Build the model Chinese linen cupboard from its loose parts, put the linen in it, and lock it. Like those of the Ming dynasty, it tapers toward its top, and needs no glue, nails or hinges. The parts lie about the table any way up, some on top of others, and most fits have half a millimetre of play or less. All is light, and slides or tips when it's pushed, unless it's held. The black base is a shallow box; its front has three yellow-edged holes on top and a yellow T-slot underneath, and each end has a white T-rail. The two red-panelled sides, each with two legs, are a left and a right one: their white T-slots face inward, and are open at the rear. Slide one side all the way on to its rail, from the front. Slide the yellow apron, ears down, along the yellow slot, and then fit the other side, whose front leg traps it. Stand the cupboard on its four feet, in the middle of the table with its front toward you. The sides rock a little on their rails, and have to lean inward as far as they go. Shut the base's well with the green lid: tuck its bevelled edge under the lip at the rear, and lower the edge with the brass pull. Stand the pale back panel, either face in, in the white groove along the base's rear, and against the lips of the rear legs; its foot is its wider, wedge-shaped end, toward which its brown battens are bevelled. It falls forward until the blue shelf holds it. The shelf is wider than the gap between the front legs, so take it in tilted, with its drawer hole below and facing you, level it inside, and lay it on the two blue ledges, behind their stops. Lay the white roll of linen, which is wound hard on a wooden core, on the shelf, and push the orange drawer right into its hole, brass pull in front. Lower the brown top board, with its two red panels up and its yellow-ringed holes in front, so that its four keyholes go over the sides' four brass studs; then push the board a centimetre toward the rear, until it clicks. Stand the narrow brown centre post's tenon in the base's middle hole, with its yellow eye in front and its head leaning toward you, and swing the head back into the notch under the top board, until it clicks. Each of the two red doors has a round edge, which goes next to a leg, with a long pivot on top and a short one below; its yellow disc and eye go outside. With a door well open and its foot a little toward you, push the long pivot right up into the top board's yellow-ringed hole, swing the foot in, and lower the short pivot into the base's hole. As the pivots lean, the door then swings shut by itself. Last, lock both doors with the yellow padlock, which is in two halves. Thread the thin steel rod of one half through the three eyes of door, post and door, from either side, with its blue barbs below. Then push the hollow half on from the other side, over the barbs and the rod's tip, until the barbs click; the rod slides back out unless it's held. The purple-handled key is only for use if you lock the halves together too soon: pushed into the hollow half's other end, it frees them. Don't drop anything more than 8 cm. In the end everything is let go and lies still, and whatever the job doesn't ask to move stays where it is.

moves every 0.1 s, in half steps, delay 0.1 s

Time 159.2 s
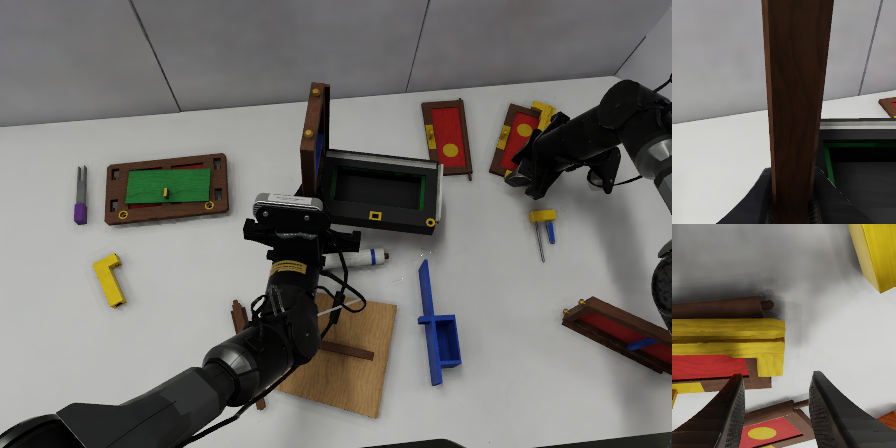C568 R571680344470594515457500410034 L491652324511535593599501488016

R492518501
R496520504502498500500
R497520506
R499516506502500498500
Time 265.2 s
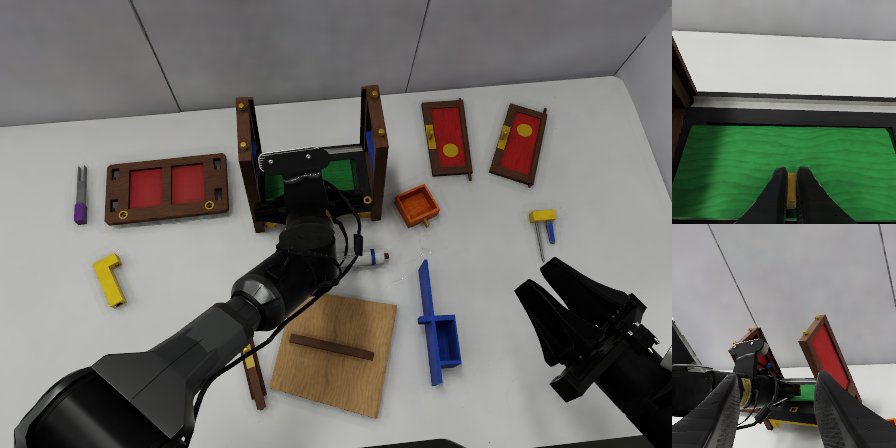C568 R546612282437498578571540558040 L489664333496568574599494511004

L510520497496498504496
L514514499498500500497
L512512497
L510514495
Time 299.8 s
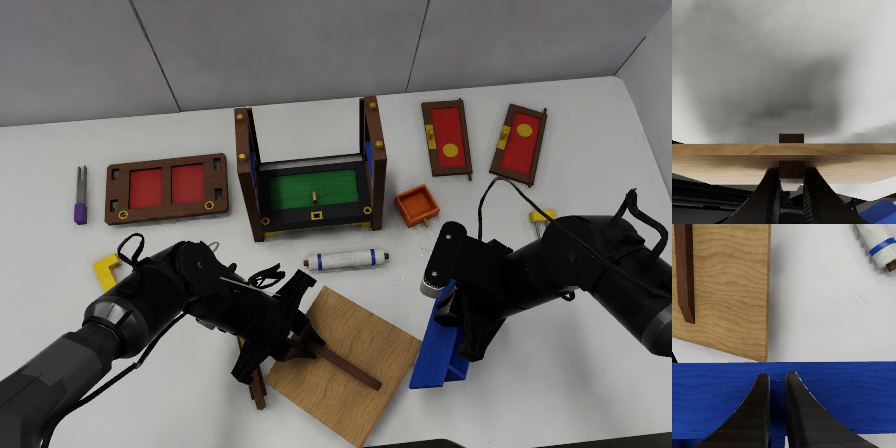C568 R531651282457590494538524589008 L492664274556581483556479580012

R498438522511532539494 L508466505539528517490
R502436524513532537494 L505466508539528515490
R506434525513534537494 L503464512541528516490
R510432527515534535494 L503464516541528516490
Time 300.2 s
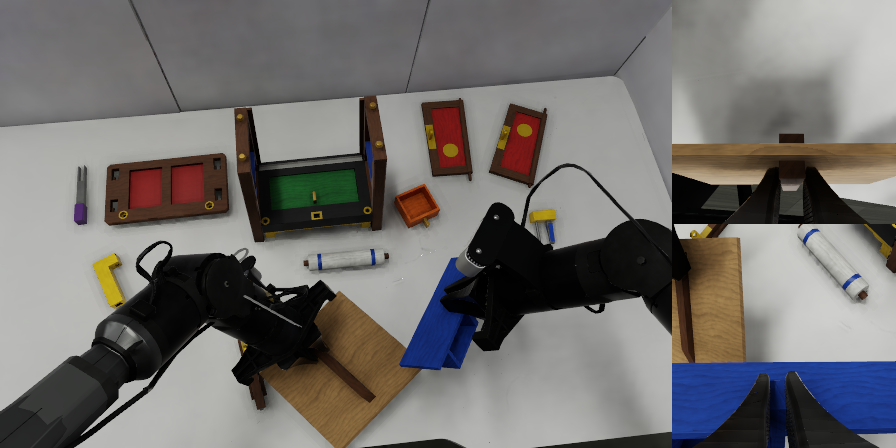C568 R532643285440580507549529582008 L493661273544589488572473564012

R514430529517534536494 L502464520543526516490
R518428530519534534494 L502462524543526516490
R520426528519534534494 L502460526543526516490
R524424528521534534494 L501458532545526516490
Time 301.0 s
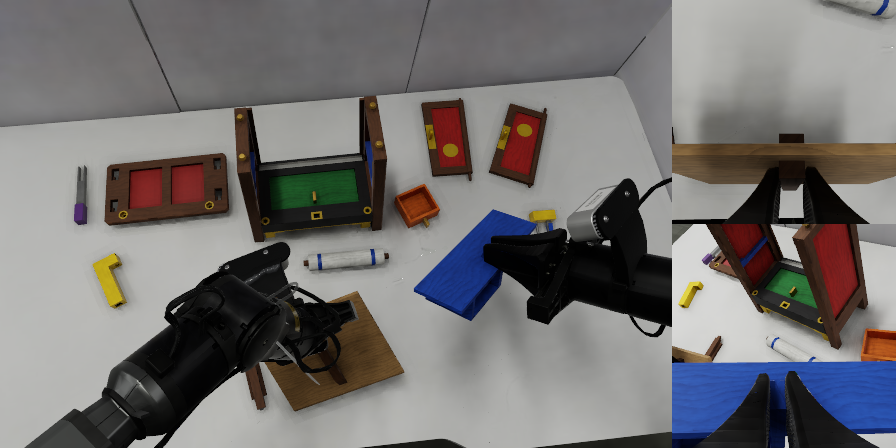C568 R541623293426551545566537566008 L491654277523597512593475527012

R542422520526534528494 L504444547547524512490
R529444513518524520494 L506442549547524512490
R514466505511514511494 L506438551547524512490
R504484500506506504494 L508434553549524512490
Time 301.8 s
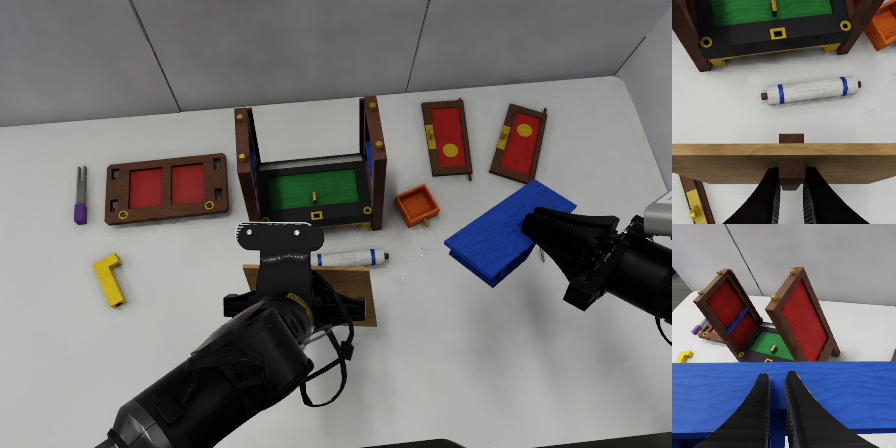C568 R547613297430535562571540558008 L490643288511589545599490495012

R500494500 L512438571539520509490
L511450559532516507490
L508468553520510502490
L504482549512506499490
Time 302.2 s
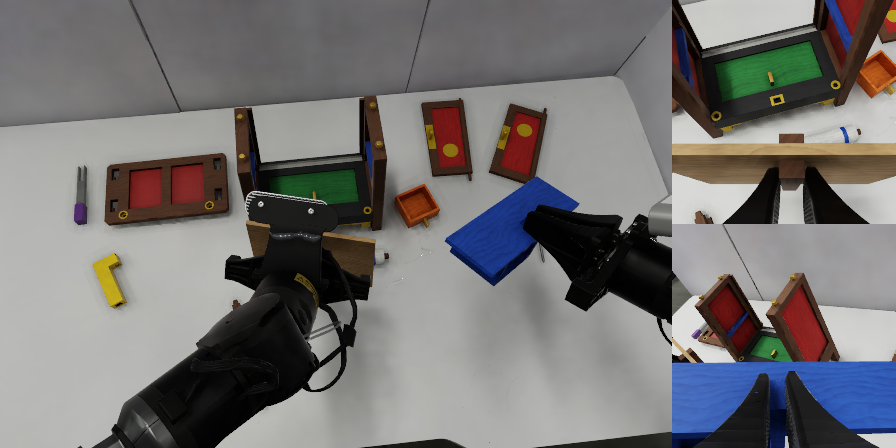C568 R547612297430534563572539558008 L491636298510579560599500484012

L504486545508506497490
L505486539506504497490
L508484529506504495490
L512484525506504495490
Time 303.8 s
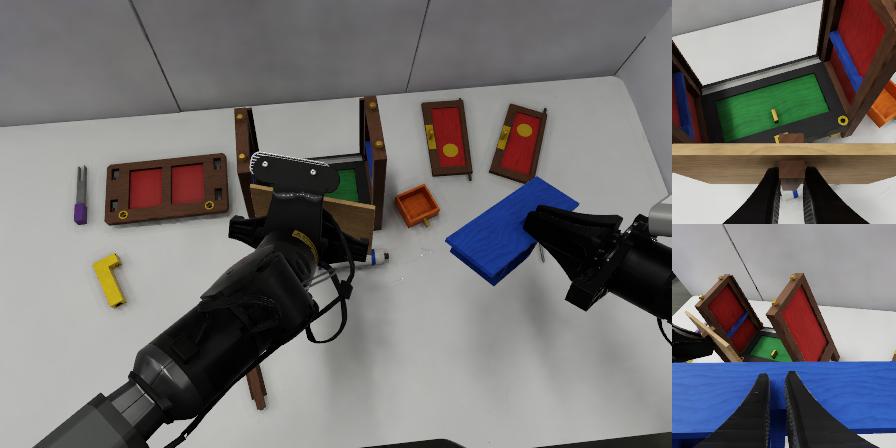C568 R547612297430534563572539558008 L492636308512577562598500481012

L502494502
L502496500
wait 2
L501496508502502498490
L502494518
L499496530504502498490
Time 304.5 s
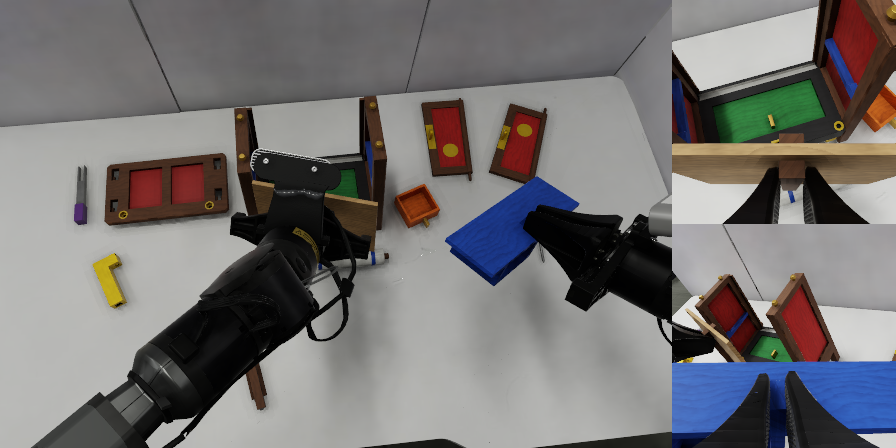C568 R547612297430534563572539558008 L492635309513577563598500481012

L497500540
L492504545
L492504549
L490506549
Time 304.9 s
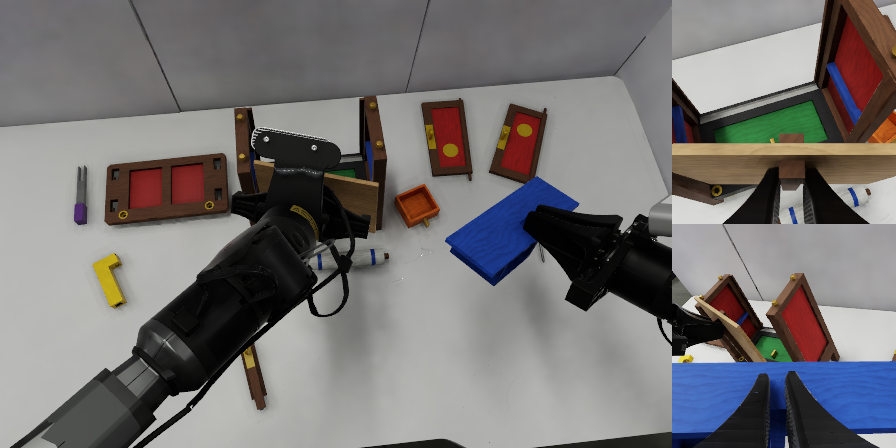C568 R547612297430534563572539558008 L492634316514575565598499480012

L486508549
L488510547498498502490
L490510547
L491508531
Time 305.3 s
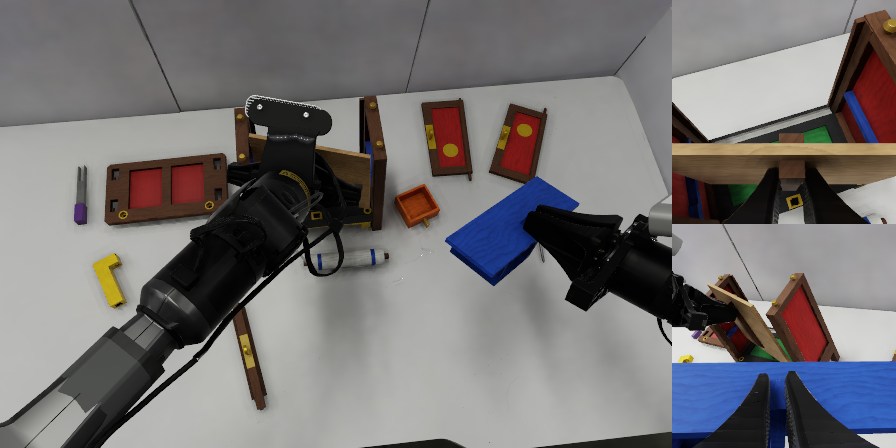C568 R547612297430534563572539558008 L490634324514575565598499480012

L492510525500496500490
L492508523502492500490
L494508520502492498490
L497510516504490498490
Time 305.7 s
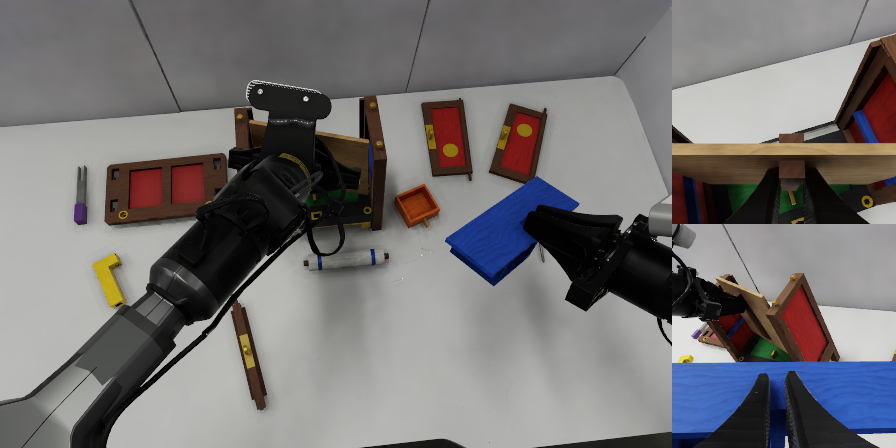C568 R547612297430534563572539558008 L490635330513574566598500481012

L499514512506488499490
L501514510508488499490
L503514510508490499490
L501514510506490499490
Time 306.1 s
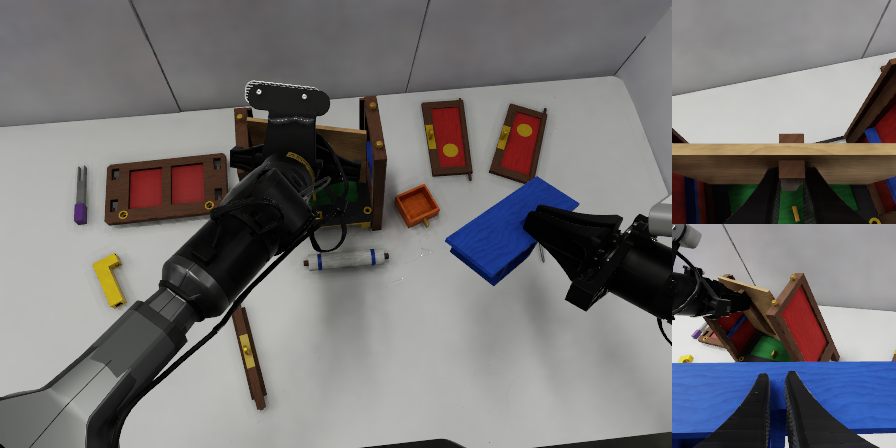C568 R547612297430534563572539558008 L490636332509571570599499488012

L497514512506488499490
L497512508504490500490
L500508502502494500490
L500506500
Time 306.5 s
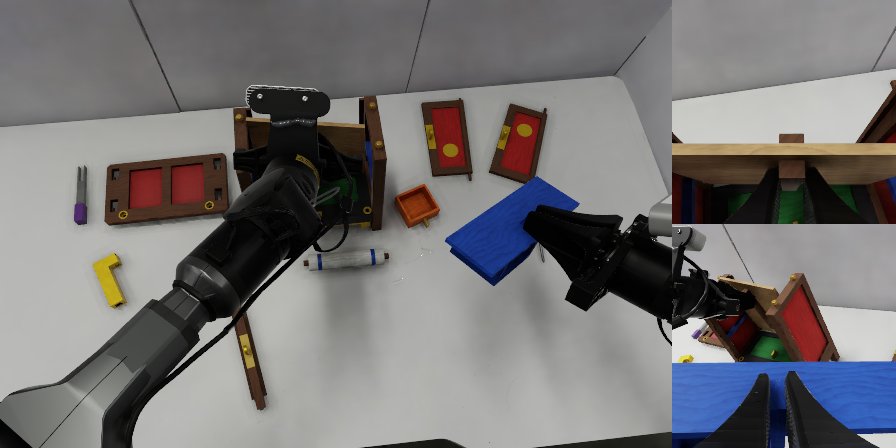C568 R547612297430534563572539558008 L489637334506568573600499493012

L500504498
L500504498
L500504498
L500504498
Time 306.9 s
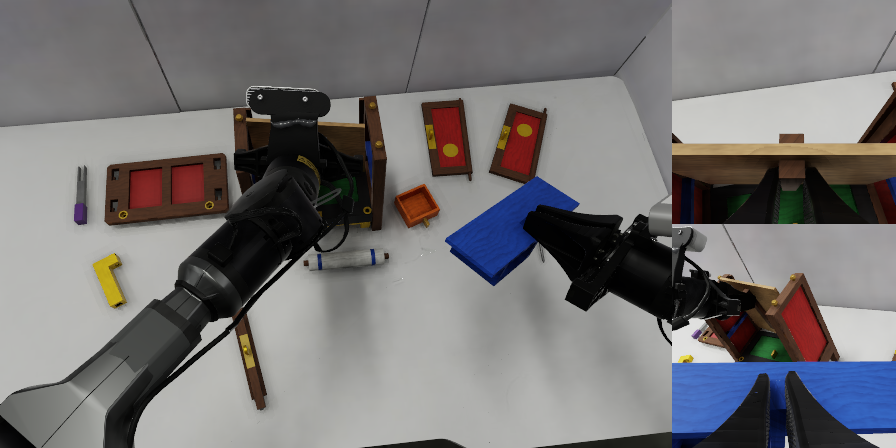C568 R547612297430534563572539558008 L489638334505568574600499494012

hold
hold
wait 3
L494502501500494502490
L492500505500488502490
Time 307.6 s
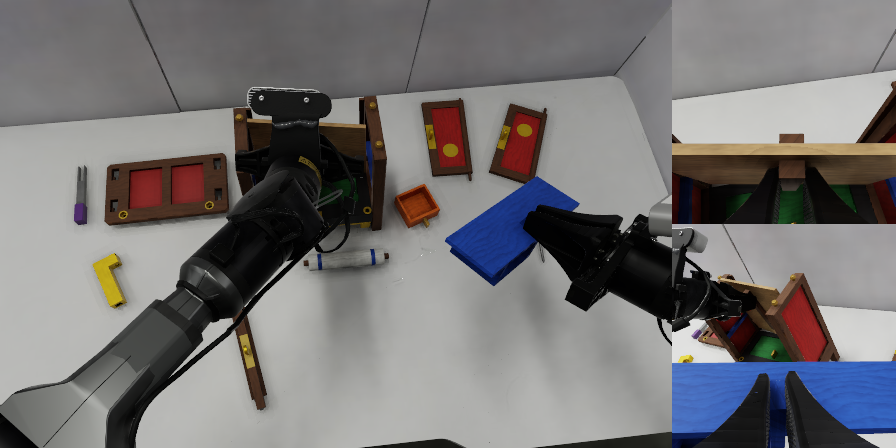C568 R547612297430534563572539558008 L490638334505568573600499494012

L491500509500484502490
L491500511500484500490
L493500511500482500490
L495500512500482500490
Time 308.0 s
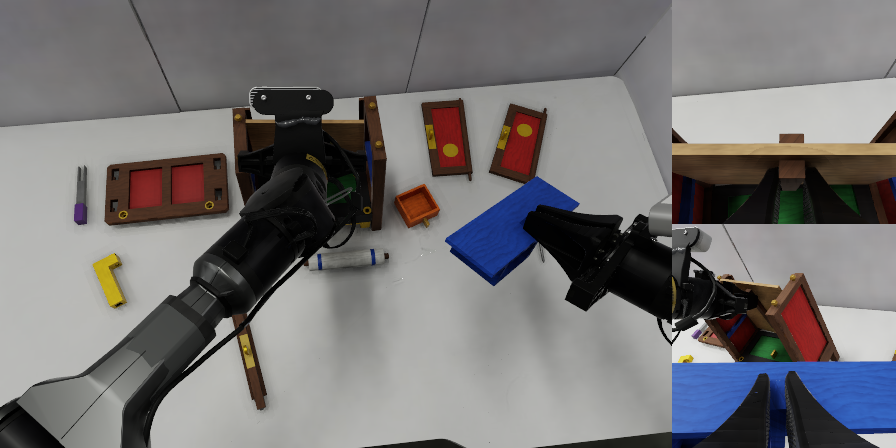C568 R547612297430534563572539558008 L489638336500568574600500501012

L497500514500484500490
L501500514500484500490
L499500510500490500490
L498500504500494500490
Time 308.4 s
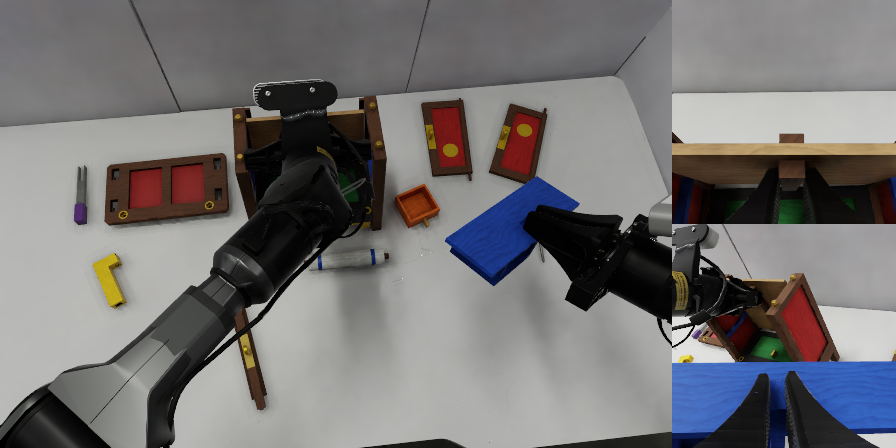C568 R547612297430534563572539558008 L489639338494567574600499509012

hold
L498496500
L498496500
L498496500
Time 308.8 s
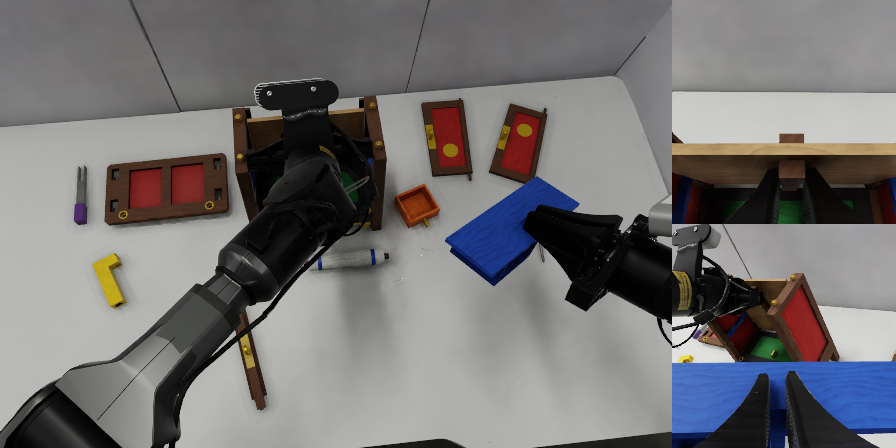C568 R547612297430534563572539558008 L490639338493567573599499511012

L498498500
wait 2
L494504503498500500490
L491508507496498500490
L491508507
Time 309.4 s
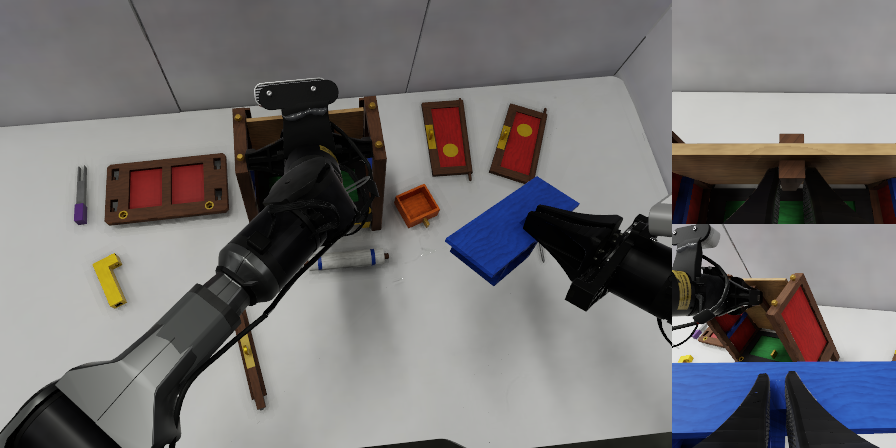C568 R547612297430534563572539558008 L489639338492567573599499511012

L491510507494498499490
L493512507
L493510509492500499490
L493508511490500499490
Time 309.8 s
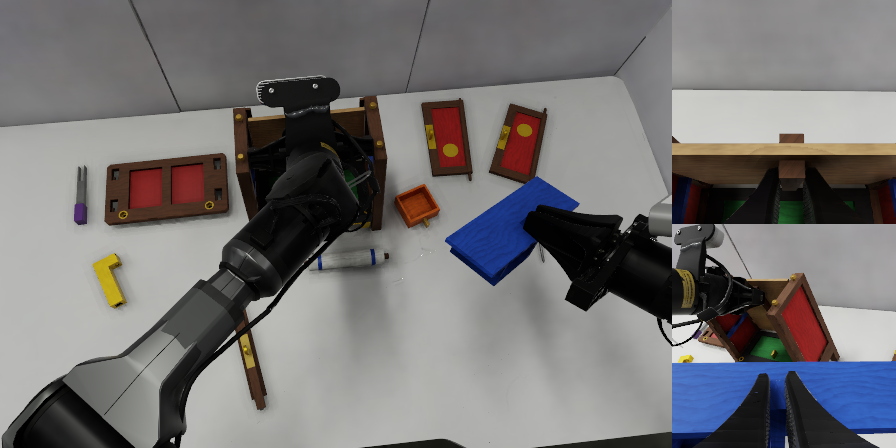C568 R547612297430534563572539558008 L490639339492568572599499511012

L495504514488500499490
L499502512488500497490
L497502508492500497490
L496504504
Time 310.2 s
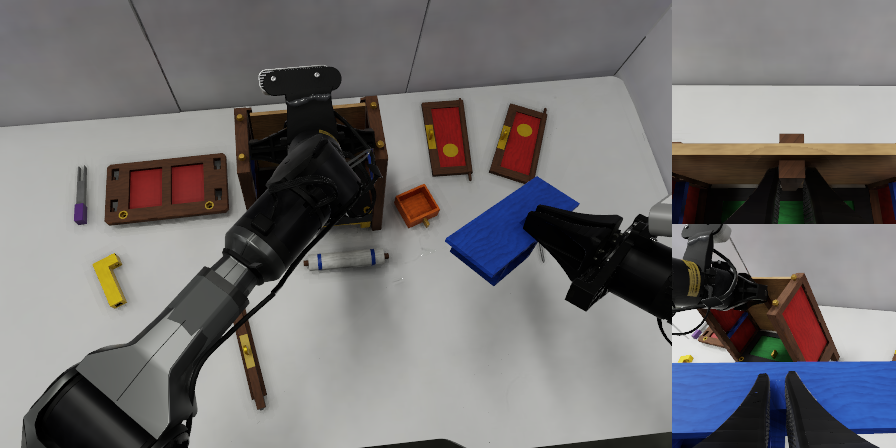C568 R547612297430534563572539558008 L490640341492572569599500511012

L496504504
L494502503
L494502503
L496502502
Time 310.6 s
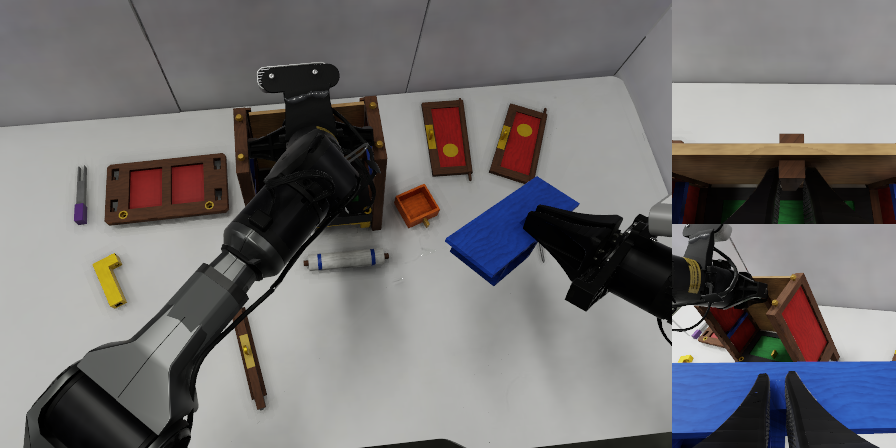C568 R547612297430534563572539558008 L490640341493573568599500512012

hold
hold
hold
R492524517490510499494
R485546537480518496494
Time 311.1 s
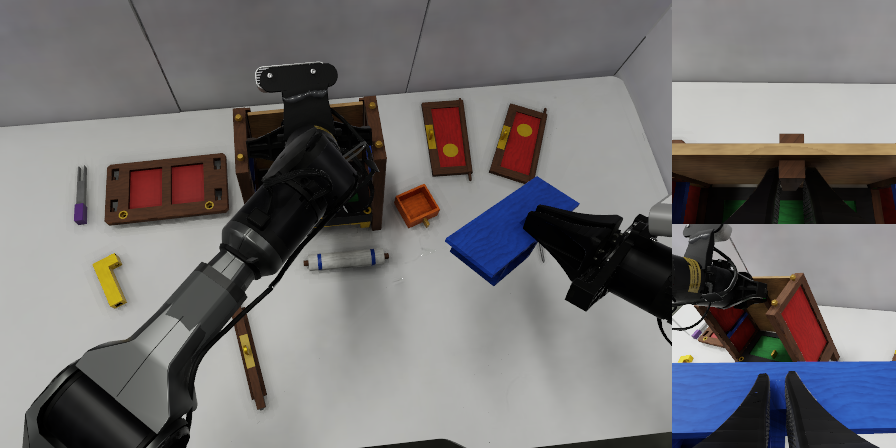C568 R547612297430534563572539558008 L489640341493573567599499512012

R489546537480518496494
R482550543481526492494
R466548543485530491494
R448548540489536493494
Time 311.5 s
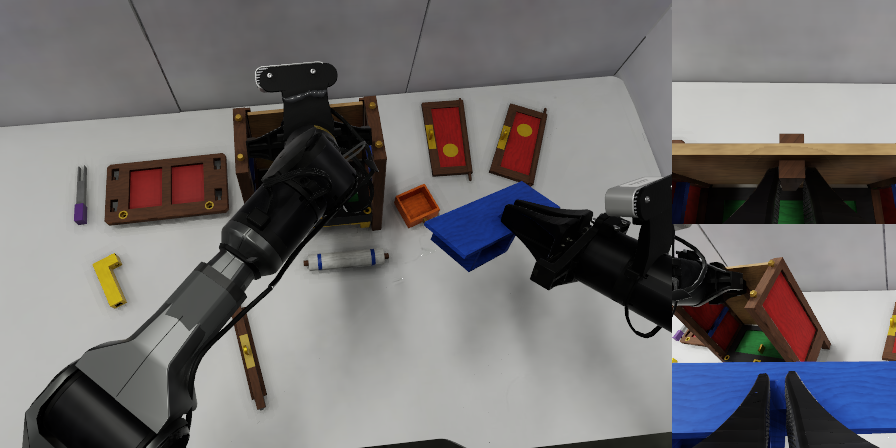C568 R544618301436541565576543548008 L489640341493573567599499511012

R444546539493542493494
R464532525496530496494
R464538519498530500494
R456544516498532502494
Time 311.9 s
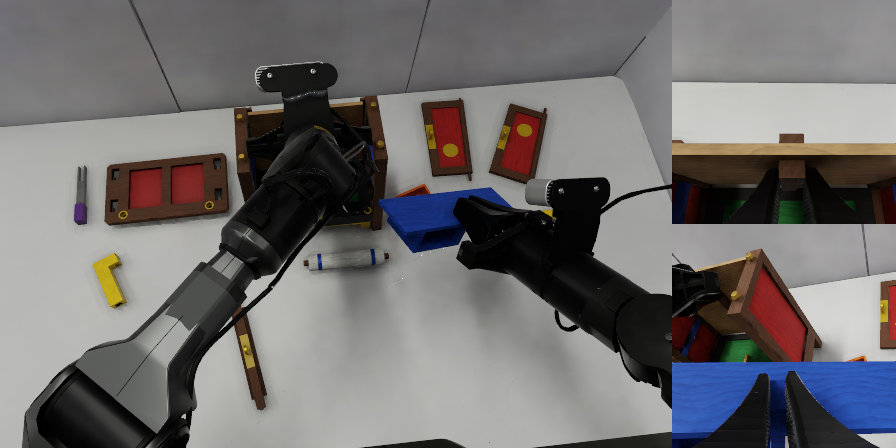C568 R534625306451547574585543529008 L489640341493573568599499511012

R463540513500528504494
R467544511501532506494
R461550507505534508494
R465540505508526505494
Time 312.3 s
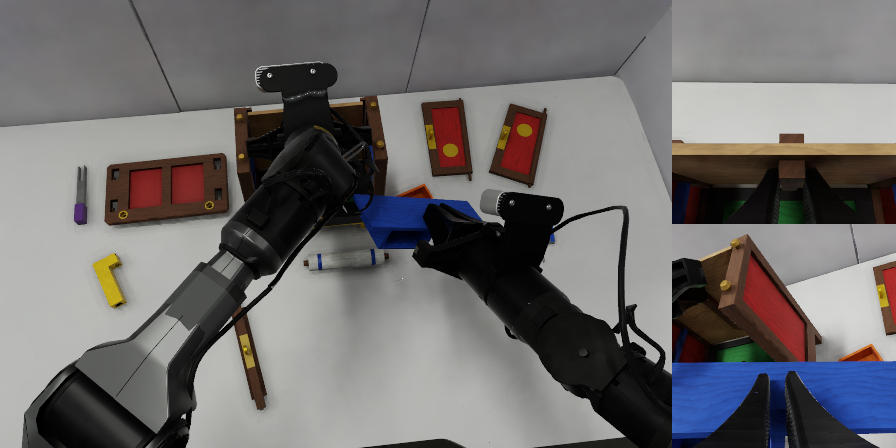C568 R527632307460547579587546516008 L489640341493573568599499511012

R460538501516526505494
R450538498523528508494
R437534489533528515494
R431524482541524518494
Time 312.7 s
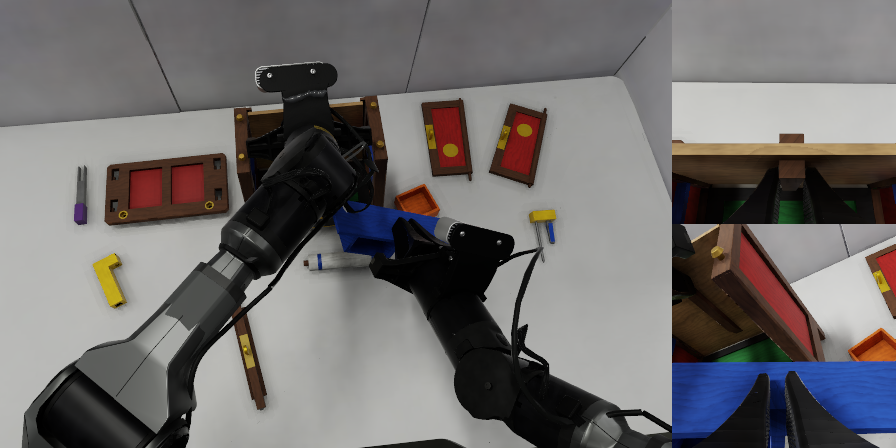C568 R518642306473541587587550504008 L489640341493573568599499511012

R427506484544516520494
R427492490543508518494
R440480497535502515494
R449482510523500510494
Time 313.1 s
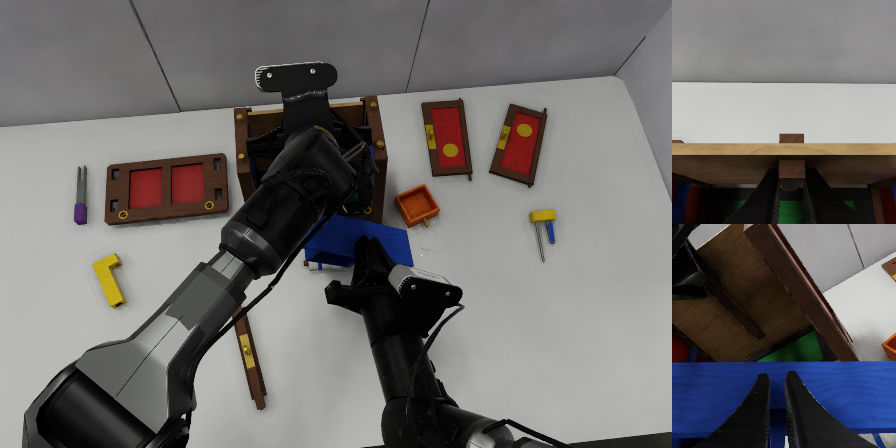C568 R508646303479524595583555504008 L489640341493573568599499511012

R458488518514498505494
R462492523508498501494
R468492521506498499494
R477494514506498499494
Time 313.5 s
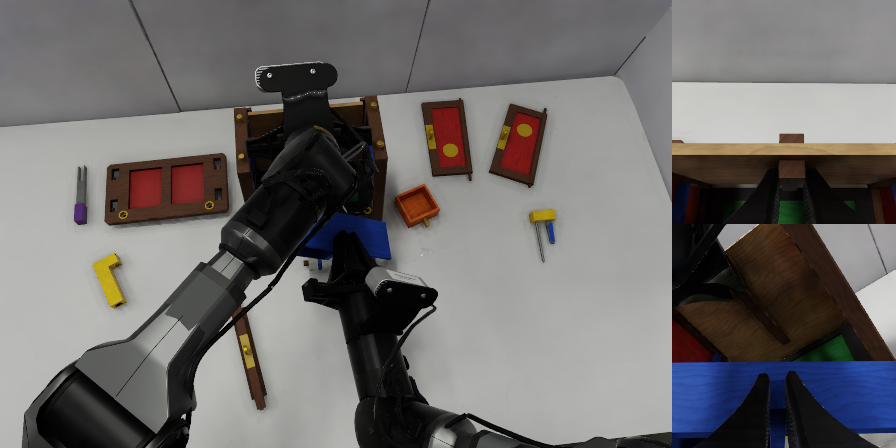C568 R501646305479516596581558508008 L489640341493573568599499511012

R483492513
R485490513
R485486517506498499494
R485488517506500499494
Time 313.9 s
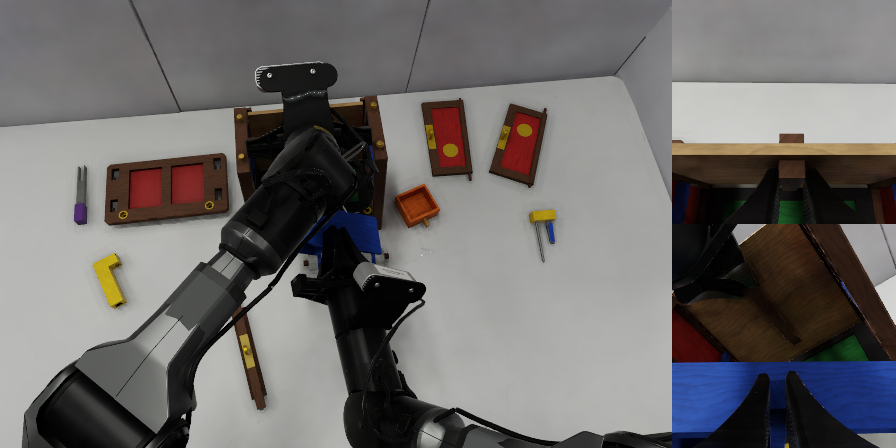C568 R499646306478515596581558509008 L489640341493573568599499511012

R486488519506500499494
R489490513
R493492509
R495494508
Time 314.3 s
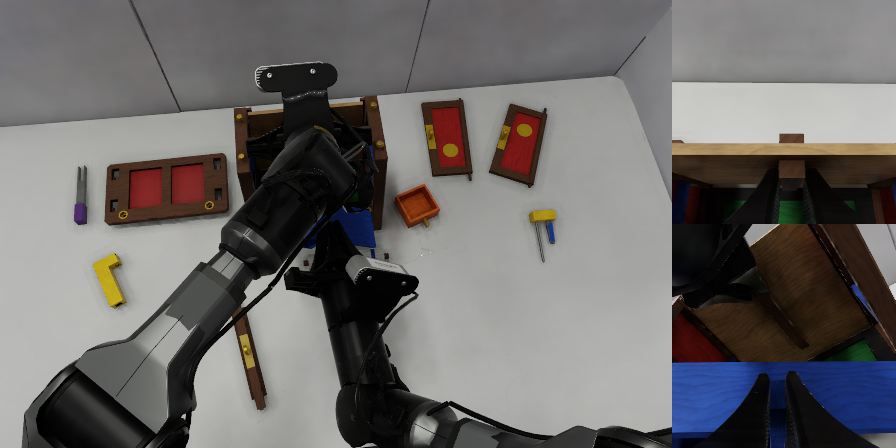C568 R497644308478514597581558510008 L489640341493573568599499511012

R497494508
R497494506
R497494506
R498494504
R498494504
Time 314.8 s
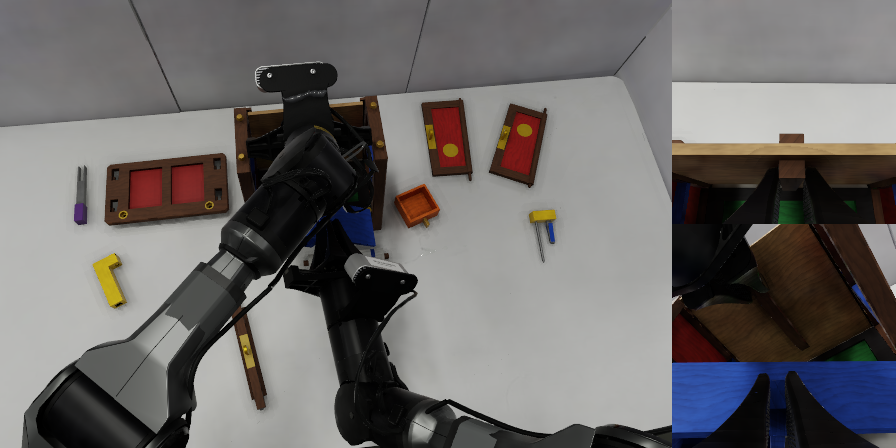C568 R496644308478514597581558510008 L489640341493573568599499511012

R498494502
R500494502
R500496500
hold
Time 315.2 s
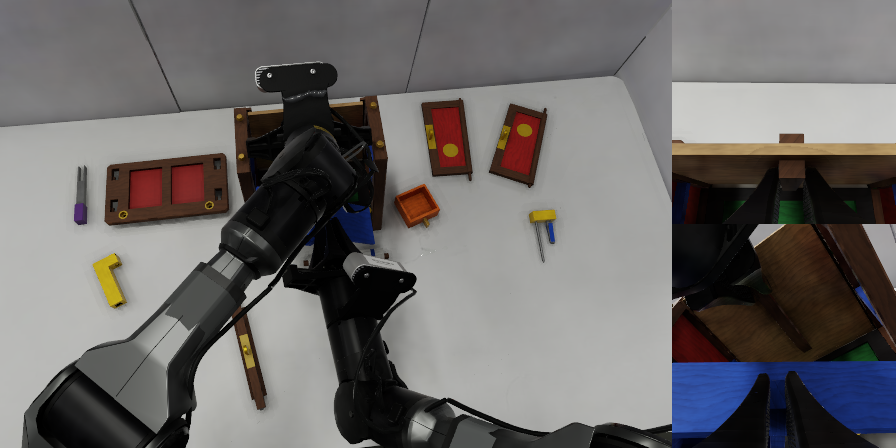C568 R496644309478513597581558510008 L489640341493573568599499511012

hold
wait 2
R499498506500500502494
R497496514500500504494
R496496522
